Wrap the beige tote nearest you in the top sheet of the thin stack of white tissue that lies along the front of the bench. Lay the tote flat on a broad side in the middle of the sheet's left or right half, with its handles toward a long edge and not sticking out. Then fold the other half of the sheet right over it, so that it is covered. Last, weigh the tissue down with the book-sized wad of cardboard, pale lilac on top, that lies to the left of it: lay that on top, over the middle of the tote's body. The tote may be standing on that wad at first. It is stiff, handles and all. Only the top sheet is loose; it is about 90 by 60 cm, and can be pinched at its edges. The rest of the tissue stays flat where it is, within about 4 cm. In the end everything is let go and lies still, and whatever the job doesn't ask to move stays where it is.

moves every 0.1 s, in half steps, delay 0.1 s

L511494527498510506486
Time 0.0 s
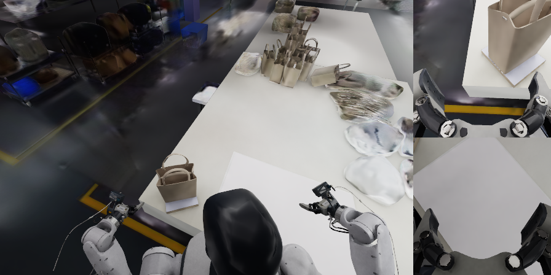C548 R624716347465559573589496546127e633712232 L405739359534529590594500465126e429756251

L525490553497520510486
L529488563497522512490
L529488563497522512483e430464538
L531488565497524512485e424454540
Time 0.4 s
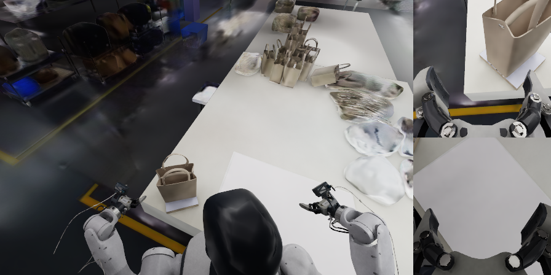C548 R624716347465559573589496546127e633712232 L409737368542533585589506454110e420753257

L527492559495522512491
L527492561495522512485
L529488565495524512485
L527490557497522512491
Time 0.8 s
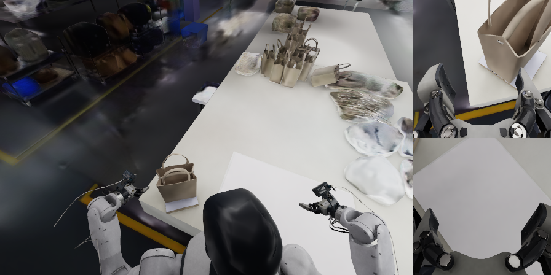C548 R624716347465559573589496546127e633712232 L415735381552540576579511440089e408744267

L523490553497524514487e451436555
L523490551495526514488e444420551
L514496539495518512492
L512498531495518510490
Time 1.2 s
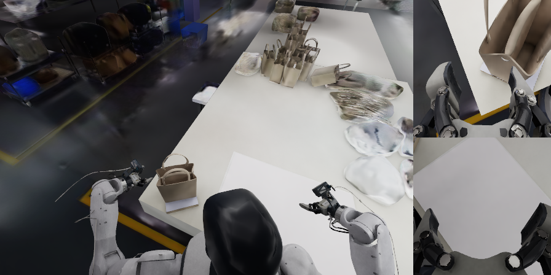C548 R624716347465559573589496546127e633712232 L420732391560546566567517428073e398730278

L511500527495522512491e435318515
L499512520491520516494e459332524
L493514510493512512500e481382519
L486508509497510514493e491390522
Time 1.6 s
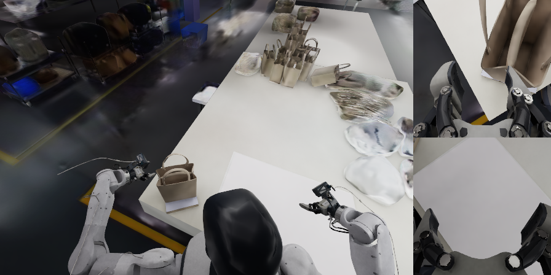C548 R624716347465559573589496546127e633712232 L425731396565550557556519419064e389708282

L478504503495510512493e497398518
L484502505497512512500e505390528
L478500503495512510500e514380533
L476498503495514512500e526358549
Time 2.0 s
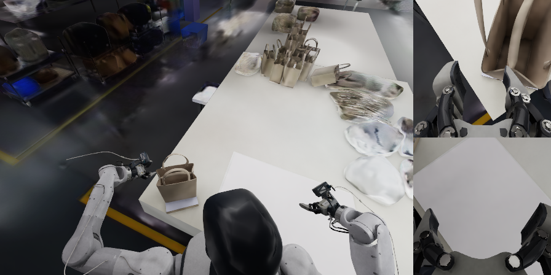C548 R624716347465559573589496546127e633712232 L427732398567553552550520416057e389695287

L468496502495512512500e530368545
L458492502495514518493e545356558
L448488505495516522493e559354567
L444484505495518526500e570362575
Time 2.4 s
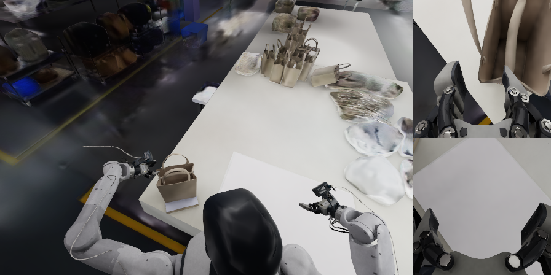C548 R624716347465559573589496546127e633712232 L431733399571554544542518411053e392683294

L442482505497516526500e567388565
L448482503499508520500e546428540
L466492504499498512500
L490504498
